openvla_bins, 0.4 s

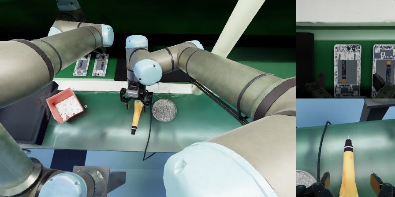R -54 47 718, -6 77 64, -99 -14 8, 76. L -294 -227 857, 1 41 91, -100 -2 3, 87. Camera 783, -1 -42 -91

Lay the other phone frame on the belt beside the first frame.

128 116 102 129 128 129 255 128 128 128 128 128 128 255
